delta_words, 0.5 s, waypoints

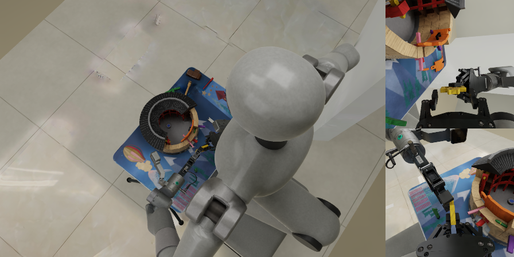R 52 1290 323, -79 46 -40, -42 8 91, 8. L 19 1283 297, 56 29 78, 23 -95 19, 59. Camera 1431, 0 95 30, 100 0 0

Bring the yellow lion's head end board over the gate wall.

R right 0 tipaway 0 close 8 L right 7 down 3 away 12 tipaway 0 open 1
